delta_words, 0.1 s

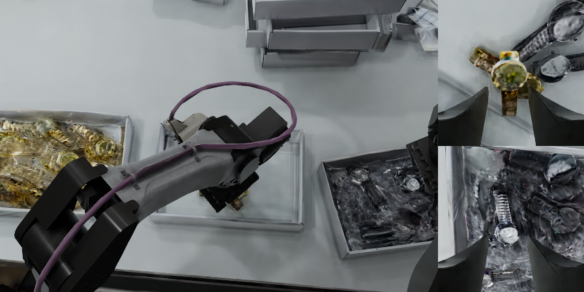R 373 793 307, 39 92 9, 26 -2 -97, 45. L 13 829 289, -16 95 26, 77 -5 64, 45. Camera 861, 0 91 42, 100 0 0

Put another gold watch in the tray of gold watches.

R right 4 up 39 away 13 tipaway 3 tipright 1 close 1 L right 1 up 4 tipright 1 close 1
